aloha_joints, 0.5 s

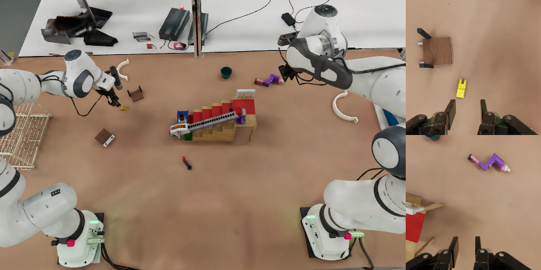R joints -24 0 38 -116 1 120 -3, 551 -382 309, 8 2 -100, 28 -96 0, 27. L joints 31 27 -41 -121 14 144 54, 587 414 105, 3 -19 -98, -94 -35 4, 38. Camera -157 -10 1206, 44 0 -90, -2 -100 -1
[0.544, 0.468, -0.714, -2.115, 0.238, 2.509, 0.936, 0.43, -0.418, -0.002, 0.658, -2.032, 0.024, 2.097, -0.050, 0.31]

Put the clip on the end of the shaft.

[0.572, 0.573, -0.696, -2.067, 0.347, 2.540, 1.101, 0.43, -0.457, 0.201, 0.615, -1.827, -0.111, 1.999, -0.133, 0.30]
